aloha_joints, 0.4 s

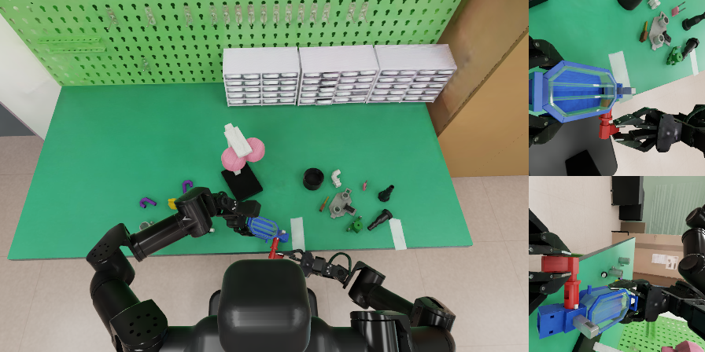R joints -5 -52 63 -90 -22 -34 19, 285 -62 67, 29 94 -20, 96 -27 12, 21. L joints -49 43 -73 -105 16 34 -56, 392 36 109, -13 -56 -82, -97 22 0, 56. Camera 28 -7 1248, 45 0 -89, 0 -100 0
[-0.857, 0.754, -1.275, -1.834, 0.276, 0.590, -0.977, 0.52, -0.088, -0.903, 1.091, -1.577, -0.383, -0.592, 0.330, 0.19]

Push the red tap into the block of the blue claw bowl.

[-0.857, 0.754, -1.275, -1.835, 0.277, 0.588, -0.978, 0.40, -0.116, -0.928, 1.097, -1.603, -0.497, -0.548, 0.433, 0.06]
